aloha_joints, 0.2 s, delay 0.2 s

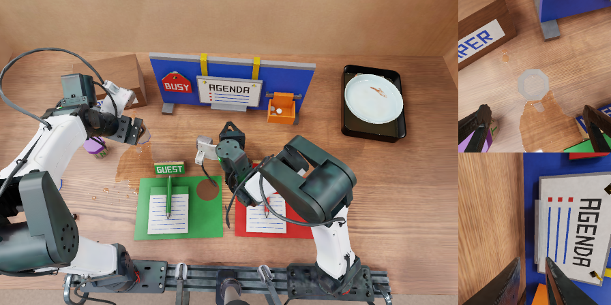R joints 45 120 43 58 37 -76, 396 0 67, 96 10 -26, 26 -2 97, 26. L joints 11 89 59 -31 14 25, 373 278 120, 50 -16 -85, -31 -95 0, 94. Camera -47 1 799, 45 0 -89, 1 -100 1
[0.190, 1.552, 1.032, -0.550, 0.247, 0.443, 0.99, 0.791, 2.089, 0.747, 1.015, 0.641, -1.332, 0.27]

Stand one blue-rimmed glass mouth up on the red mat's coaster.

[0.194, 1.566, 1.029, -0.556, 0.235, 0.432, 1.00, 0.797, 2.072, 0.733, 1.017, 0.655, -1.322, 0.27]
